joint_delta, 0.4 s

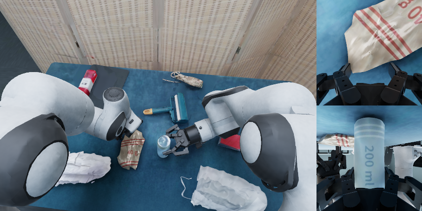R joints -4 32 5 -128 63 96 -25, 376 -14 95, -41 89 -20, -91 -42 0, 51. L joints -10 17 1 -145 6 162 61, 453 178 24, 1 3 -100, -86 51 1, 70. Camera 116 -18 853, 52 6 -85, 11 -99 0

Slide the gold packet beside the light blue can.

R501496500494501504499460 L500500500500500500501501
